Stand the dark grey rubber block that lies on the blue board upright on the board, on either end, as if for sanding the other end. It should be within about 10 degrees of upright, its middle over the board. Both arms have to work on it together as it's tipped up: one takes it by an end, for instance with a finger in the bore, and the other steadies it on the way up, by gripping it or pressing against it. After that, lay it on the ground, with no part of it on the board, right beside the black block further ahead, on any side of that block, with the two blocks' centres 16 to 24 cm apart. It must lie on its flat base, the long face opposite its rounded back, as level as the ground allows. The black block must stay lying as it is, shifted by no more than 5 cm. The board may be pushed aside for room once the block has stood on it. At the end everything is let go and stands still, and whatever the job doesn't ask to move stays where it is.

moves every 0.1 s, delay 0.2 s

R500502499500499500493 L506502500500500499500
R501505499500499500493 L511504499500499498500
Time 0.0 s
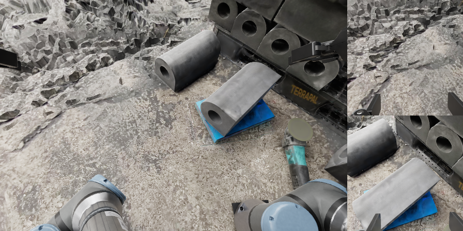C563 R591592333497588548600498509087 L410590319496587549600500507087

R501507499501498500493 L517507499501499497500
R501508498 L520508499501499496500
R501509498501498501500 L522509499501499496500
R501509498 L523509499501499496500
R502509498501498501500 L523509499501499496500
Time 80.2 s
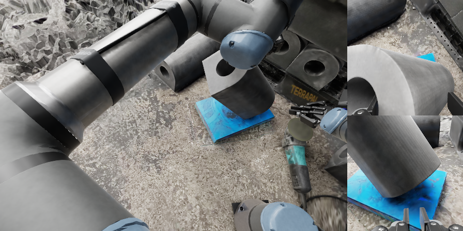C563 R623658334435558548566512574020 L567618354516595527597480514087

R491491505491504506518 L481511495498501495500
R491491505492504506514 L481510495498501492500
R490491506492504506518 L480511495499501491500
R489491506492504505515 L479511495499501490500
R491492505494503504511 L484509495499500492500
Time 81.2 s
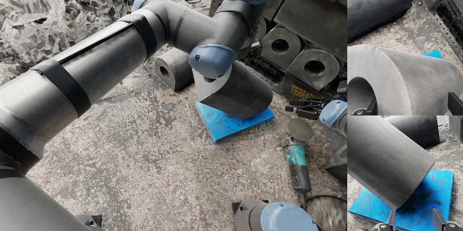C563 R618653336432559543569531566053 L556623353525594524595471513088

R491494505495503503507 L485510495499501492500
R490494506494503503514 L484511494499501491500
R490494506494503504511 L484512494499501491500
R491494506495503503507 L485511494499501491500
R490494506495503504515 L484512494499501491500
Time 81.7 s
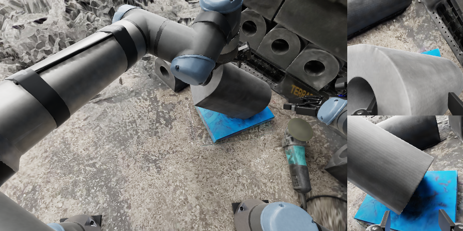C563 R615652338431559542569538561065 L551626352533591523592463513088

R489494506494503504511 L484513494499501491500
R489494506495503504507 L484512494499501491500
R489493506494503504515 L484513494499501491500
R488493507494503504511 L484513494499502490500
R489494506495502503507 L485512494499502491500
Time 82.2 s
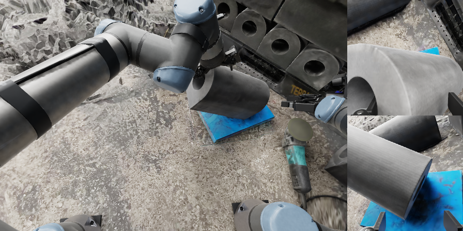C563 R612650339430559540570545556078 L546630351541588522589455512088

R488494506494503503507 L485512494499502491500
R487494507494503504500 L485513494499502490500
R489494506495503503500 L487511495499501491500
R488494507494503504500 L486512495499501491500
R487494507494503504500 L486513495499501491500
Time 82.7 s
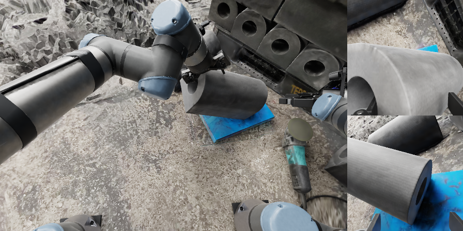C563 R608649341429558539569551551087 L542634350549584521584448512088

R488495506495502503500 L488511495500501492500
R487495507494503504500 L488511495500501492500
R486495507494503504500 L487512495500502491500
R489496506495503503500 L490509496500501492500
R487496507494503504500 L489511496500501492500
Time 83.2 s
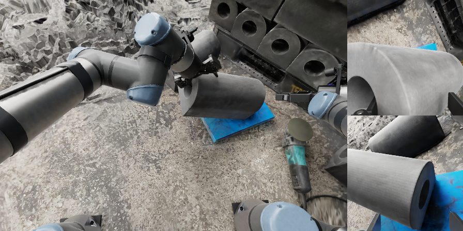C563 R605648343428558537569556546087 L538638349556580520580441512088

R486496508494503504500 L488512496501501491500
R489496506495502503500 L490509496501501493500
R487497507494503504500 L490510496501501493500
R486497507494503504500 L489511496501501492500
R484497508493504505500 L489512496502500492500
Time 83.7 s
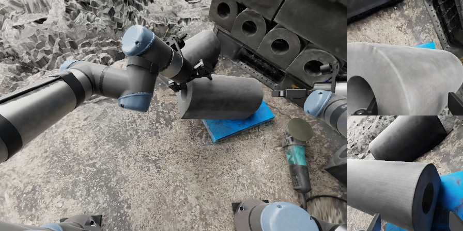C563 R601647345426558536568562540087 L534641349563575519575435511088

R483497508492504505500 L488514496502500491500
R482498508492504505500 L488515496502500491500
R482499508491504506500 L489515496501500491500
R482500508491504506500 L489514496501500492500
R483500508491504506500 L490514497501500492500
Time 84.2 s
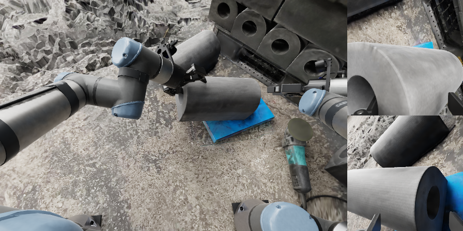C563 R596646347425557534566568533087 L531645348569570520570429510087

R487500506493503504500 L493510497501500494500
R487501506494503504500 L494510497501500494500
R488501506494503504500 L494509497501500494500
R489501505495503503500 L495508497501500495500
R489502505494503504500 L495508497501501495500
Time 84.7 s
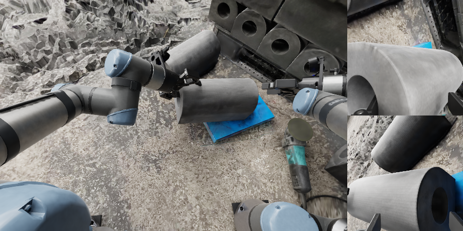C563 R592646349423555532563574524087 L528649348573565521565424510087

R490502504494503504500 L495507497501501496500
R490502504494502504500 L496507497501501496500
R492502503496502503500 L497505498501500497500
R493502503496502502500 L497504498501500497500
R493502503496502502500 L497504498501500497500
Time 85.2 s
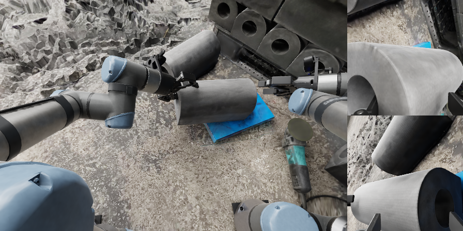C563 R588646350422554531561577518087 L526652347576562521561422509088

R493502503496502502500 L498504498501500497500
R493502503496502502500 L498504498501500497500
R495502502497501502500 L498503498
R495502502497501502500 L498502498
R495502501497501502500 L499502498500500498500
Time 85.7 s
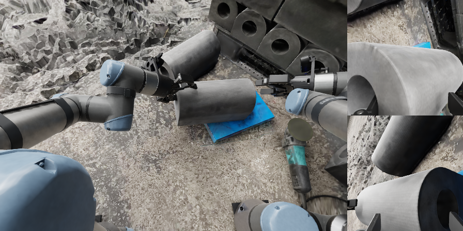C563 R586647351422554531560579513087 L525653347577560521559420509088

R496502502497501502500 L499501498
R496502502497501502500 L499501498500500498500
R496502502498501502500 L499501498
R496502502498501502500 L499501498501500498500
R496502502 L499502497
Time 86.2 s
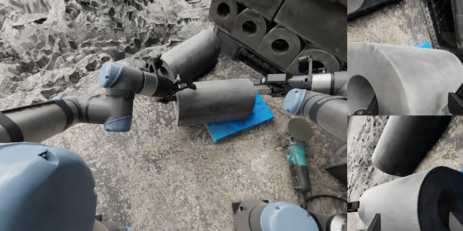C563 R585648352421553530558581510087 L525654347578559521558419509088

R497502501 L499502497501501498500
R498501500 L499502497
L499502497501501497500
L499502498
L498503498
